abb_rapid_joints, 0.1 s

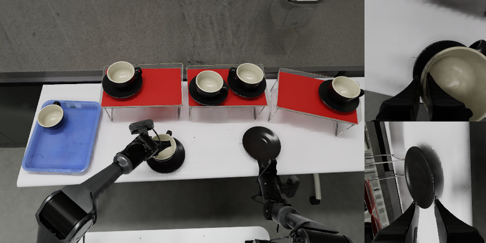R joints -10 82 -8 1 -38 91, 286 -345 66, 83 -16 -53, -52 10 -85, 22. L joints -38 105 -75 15 51 -60, 343 80 104, 33 3 -94, 23 -97 5, 8. Camera 1 0 936, 48 -5 -88, -4 -100 3
T_ROB_R: MoveAbsJ [-9.7,82.4,-7.8,1.1,-37.8,91.1], vmax, fine, tool0;
T_ROB_R: g_MoveTo 22.0;
T_ROB_L: MoveAbsJ [-37.7,105.1,-74.6,15.3,51.3,-60.2], vmax, fine, tool0;
T_ROB_L: g_MoveTo 7.9;

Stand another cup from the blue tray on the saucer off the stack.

T_ROB_R: MoveAbsJ [-10.6,87.2,-9.2,-0.1,-37.7,91.9], vmax, fine, tool0;
T_ROB_R: g_MoveTo 23.1;
T_ROB_L: MoveAbsJ [-38.6,106.6,-76.6,15.9,50.8,-61.1], vmax, fine, tool0;
T_ROB_L: g_MoveTo 0.0;
